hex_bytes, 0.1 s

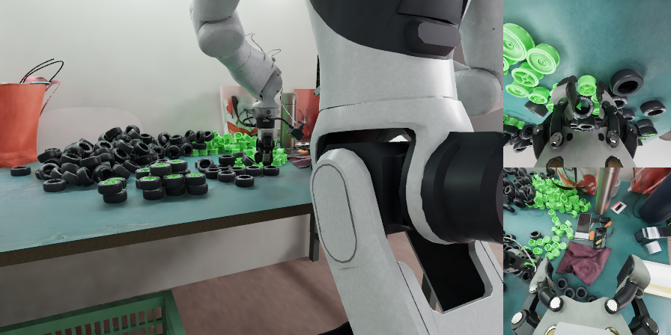R 261 18 1176, -43 58 70, 85 0 52, 120. L 43 228 1041, 0 100 0, 16 0 -99, 32. Camera 248, 0 23 97, 100 0 0

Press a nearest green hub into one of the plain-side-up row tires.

8008008008008008000007FD8078028008007F6D94
